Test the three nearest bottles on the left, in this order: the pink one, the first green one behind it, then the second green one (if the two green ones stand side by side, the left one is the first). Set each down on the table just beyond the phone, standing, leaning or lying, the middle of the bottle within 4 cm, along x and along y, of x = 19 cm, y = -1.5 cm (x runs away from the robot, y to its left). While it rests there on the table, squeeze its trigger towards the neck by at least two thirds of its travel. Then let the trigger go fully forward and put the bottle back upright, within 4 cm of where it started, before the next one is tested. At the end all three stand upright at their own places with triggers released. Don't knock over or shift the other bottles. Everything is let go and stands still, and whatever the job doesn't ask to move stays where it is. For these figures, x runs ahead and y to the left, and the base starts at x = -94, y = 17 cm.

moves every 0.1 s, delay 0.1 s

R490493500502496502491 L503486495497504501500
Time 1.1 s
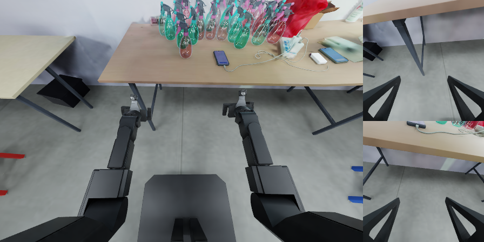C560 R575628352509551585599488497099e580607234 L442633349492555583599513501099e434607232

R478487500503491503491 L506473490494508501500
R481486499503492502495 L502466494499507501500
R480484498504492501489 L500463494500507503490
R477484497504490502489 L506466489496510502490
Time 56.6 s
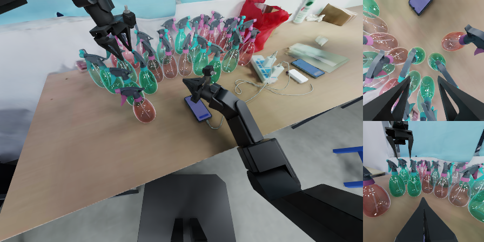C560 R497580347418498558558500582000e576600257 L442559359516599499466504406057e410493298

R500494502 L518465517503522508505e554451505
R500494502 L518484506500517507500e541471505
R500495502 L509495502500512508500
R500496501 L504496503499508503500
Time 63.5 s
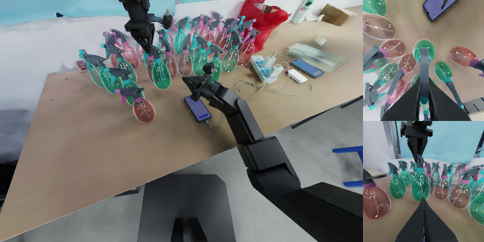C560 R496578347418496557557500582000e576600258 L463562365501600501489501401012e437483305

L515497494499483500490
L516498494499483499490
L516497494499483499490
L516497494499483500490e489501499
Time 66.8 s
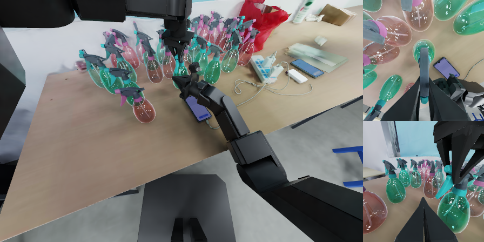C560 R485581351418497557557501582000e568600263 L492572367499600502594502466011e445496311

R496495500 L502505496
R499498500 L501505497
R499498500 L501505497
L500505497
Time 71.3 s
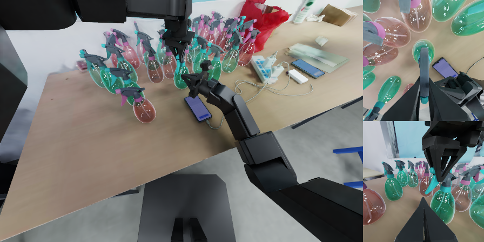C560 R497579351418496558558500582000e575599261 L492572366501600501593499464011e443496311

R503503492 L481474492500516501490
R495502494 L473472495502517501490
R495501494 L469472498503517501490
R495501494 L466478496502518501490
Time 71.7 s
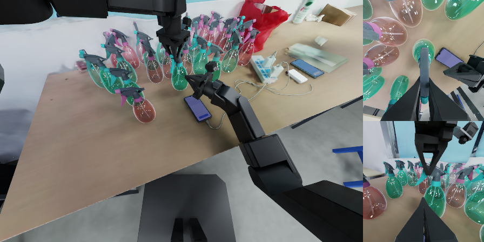C560 R499579351419496558558500581000e577599259 L486568362502600499581498441011e434494308

R495501493 L465482495502518501490
R495502494 L463484496502517501490
R496501496 L461484498503517501490
R497499498 L461486501503516501490
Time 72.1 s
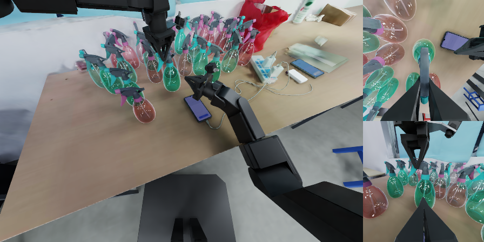C560 R499579349418496558558500582000e577599259 L475567359502600498563498423011e424492305

R498499499 L461488502502515501490
R499499499 L462490506503512501490
L461492511503510501490
L462496512503508501490
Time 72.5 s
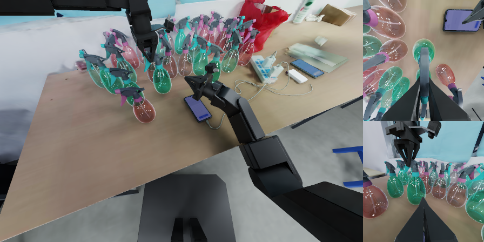C560 R499580349418496558558500582000e577599258 L463566358501600498542498409011e416493302

L467499513503504501490
L474501509501502501490
L479504508500501501490
L482504508501501501490
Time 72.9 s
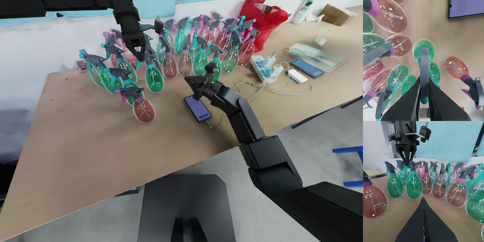C560 R499580349418496558558500582000e577599258 L454568360501600499531499405011e413494301

L483502508
L485501506501500501490
L487499505
L488500505
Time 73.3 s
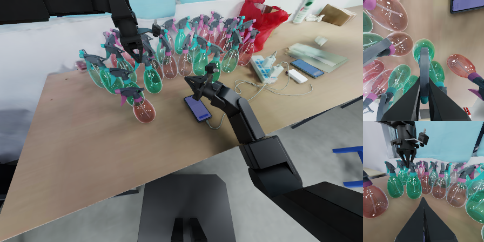C560 R499580349418496558558500582000e577599258 L451570362501600500529500404011e413496302

L489501504
L489503504
L490502504
L490499504
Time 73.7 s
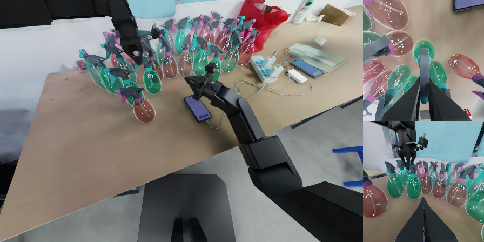C560 R499580349418496558558500582000e577599258 L451572362501600500529500404011e413497302

L491498503
L491497503
L492497502
L492497502
L492497502
L492498502
L493498502
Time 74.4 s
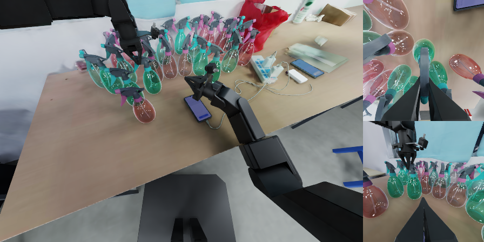C560 R499580349418496558558500582000e577599258 L450572363502600500529500404011e413497302

L495497501
L497497501
L498497501
L498498500
L498499500
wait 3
R504492496500500500516 L499499500500501500524
R508485492500500500516 L500499500500501500524
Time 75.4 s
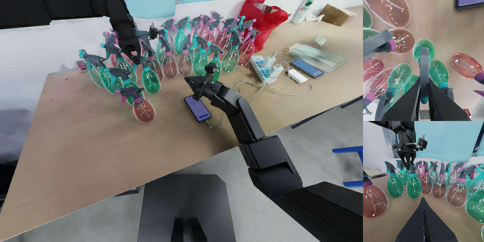C560 R498579349418497557557500582001e578599258 L448573363500600501530501405014e413497302

R513479490501501500531 L502484501500500499533
R517478492502501500519 L506468501500501498517
R521481495502502499527 L507455500502501497512
R521485497501502499518 L505450499503500497505
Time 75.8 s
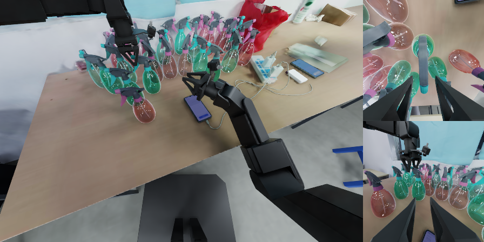C560 R499573344417496556556501583034e578600256 L447568362498600499530499405048e412495301

R517486496501502500511 L505457494502501497500
R516488497501502499513 L505463487501503498514
R515489498500502499512 L506465479500503498513
R515490500501502499507 L504466478501503498507
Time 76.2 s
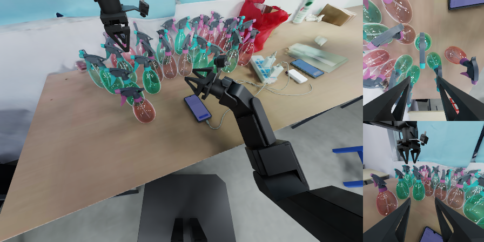C560 R503569341417496556556500583055e581600255 L445554359499600500532500405060e409487296

R512493501 L504471480501503498511e492474482
R510498503 L505477483500503498510e497477486
R509499503 L504480485500503500506
R509499503 L506483487500503498500
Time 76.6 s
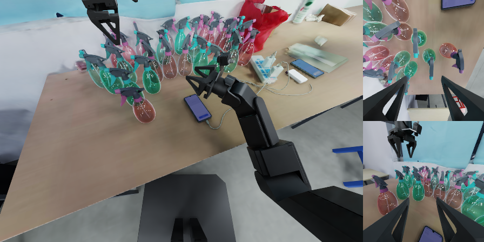C560 R504567341417496556556500583058e582599255 L443545353499600501531501405073e405480290

R509499503 L506488490500503498500
R509499503 L507488492501502498506
R507499503 L507488493501502498506
R504499502 L506487492500503498500
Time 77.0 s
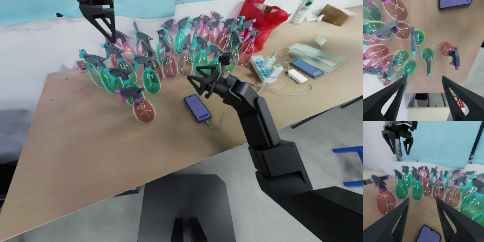C560 R505567341418496557557499582058e583599254 L443542350499600501531501405077e404478288

R502499501 L506488492e501489494
L507488493e501488494
L506487492
L508490494
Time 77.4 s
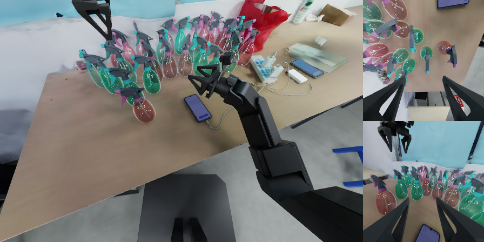C560 R506567341418496557557499582058e583599254 L442539349499600501531501405078e403475286

L507494495
L508495497
L508495497
L508495497
L508494497
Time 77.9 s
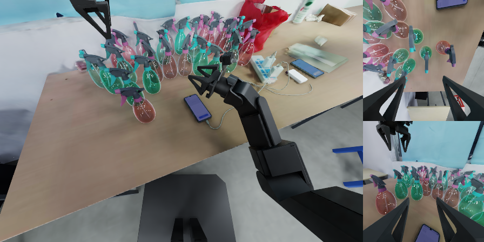C560 R506567341418496557557499582058e583599254 L442539348499600501531501405078e403475285

L506494498
L505495499
L504497499
L503498499
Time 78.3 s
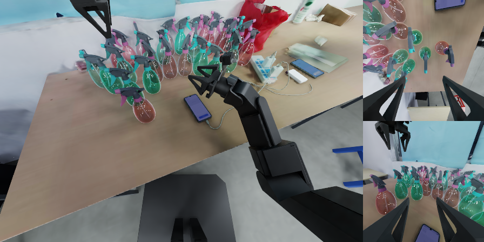C560 R506567341418496557557499582058e583599254 L443538347500600500530500405078e403474285

L502498500
hold
hold
hold
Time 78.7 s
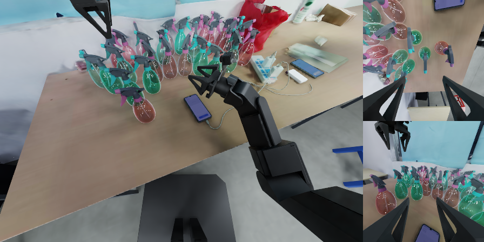C560 R506567341418496557557499582058e583599254 L443538347500600500530500405078e403474285

hold
hold
hold
hold
